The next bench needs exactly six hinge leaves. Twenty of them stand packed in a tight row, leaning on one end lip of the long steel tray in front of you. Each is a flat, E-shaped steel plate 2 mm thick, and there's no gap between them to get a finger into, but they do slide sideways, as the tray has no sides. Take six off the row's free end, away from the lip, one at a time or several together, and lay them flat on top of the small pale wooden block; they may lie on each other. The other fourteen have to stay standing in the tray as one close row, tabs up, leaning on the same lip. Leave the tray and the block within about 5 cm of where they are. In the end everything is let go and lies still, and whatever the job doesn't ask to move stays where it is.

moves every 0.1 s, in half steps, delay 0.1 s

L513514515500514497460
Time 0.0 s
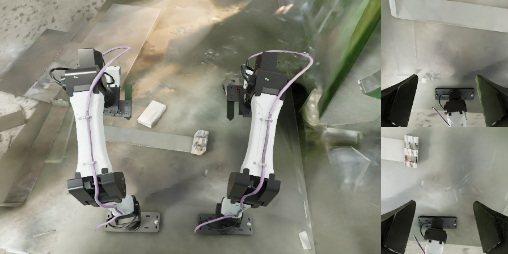C556 R552661369495590544600503504087 L444658370498586550600502500087

L526528531498528493460
L546552553499550489468
L567568572501568482491
L582574577505580477495
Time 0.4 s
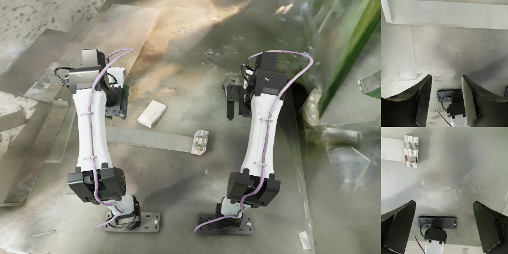C556 R552661369495590544600503504087 L447663374506588548599500488043

L589572578510584474500
L595570570517584472500
L602570563521584468500
L608570557524584465500
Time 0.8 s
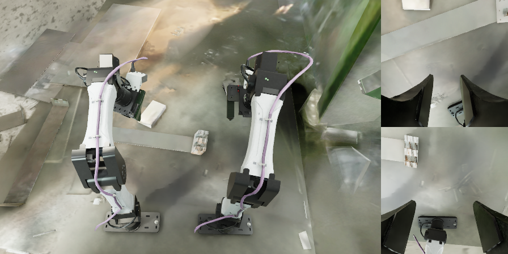C556 R552661369495590544600503504087 L459677384532586540588489453040

L610568554526584462500
L615570545529582459500
L618570534530580457500
L623568522533578454500
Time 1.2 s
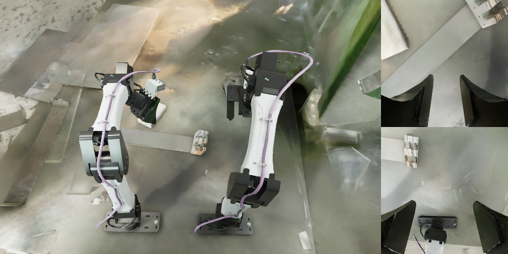C556 R552661369495590544600503504087 L474690390558576529561482423040

L624566515536576452500
L628566505537572447500
L627564497537570444500
L628564484534566445500
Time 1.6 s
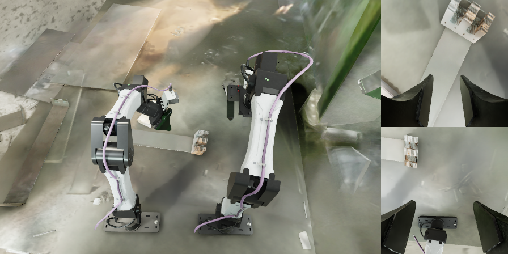C556 R552661369495590544600503504087 L491703391578561513527485405040

L628560478533562443500
L608548474525548452500
L589534476519538461500
L556510483513522471500
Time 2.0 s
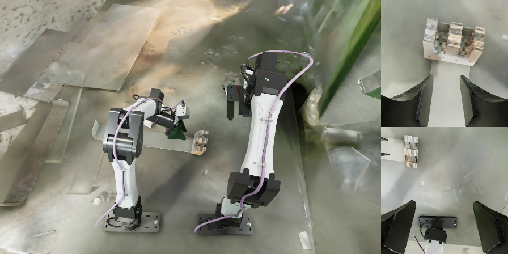C556 R552661369495590544600503504087 L508715387590544495497495400040

L533496490506514478500
L518492489501508484500
L514492488496506486500
L514494488495504487500
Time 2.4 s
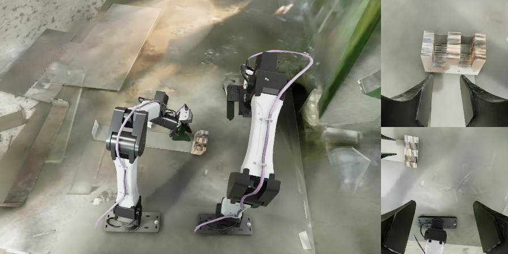C556 R552661369495590544600503504087 L512716387591540492491502400040

L512494487494504489500
L511496488492504490500
L508498488494502492500
L505498491496502496500
